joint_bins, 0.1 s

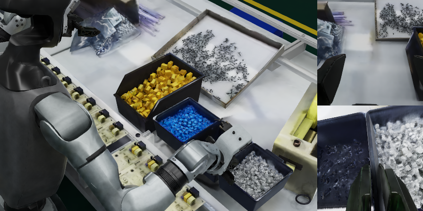R joints -24 -45 -10 -4 65 57 -11, 338 -260 120, 74 6 -67, -8 -98 -17, 10. L joints -6 56 41 -28 -74 63 13, 305 300 232, 90 3 -43, 4 -100 0, 81. Camera -210 -664 889, 47 58 -67, 78 -63 0

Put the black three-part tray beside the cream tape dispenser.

128 128 128 128 128 127 128 0 128 128 128 128 128 128 128 254
